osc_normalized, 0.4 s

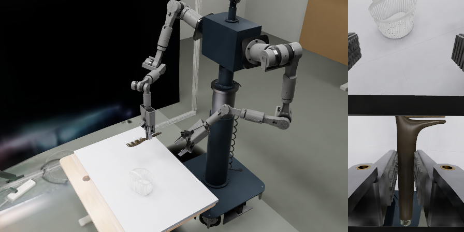R 452 -112 144, 0 0 -100, 8 -100 0, 15. L 419 146 212, 69 -27 -67, -37 -93 -1, 81. Base. Camera 1135 1255 1327, -44 -70 -56, -85 53 0

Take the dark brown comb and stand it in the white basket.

[-0.052, 0.360, 0.141, -0.009, -0.007, -0.688, 1.00, -0.318, -0.520, -0.045, 0.000, 0.003, -0.167, -1.00, 0.000, 0.000, 0.000]
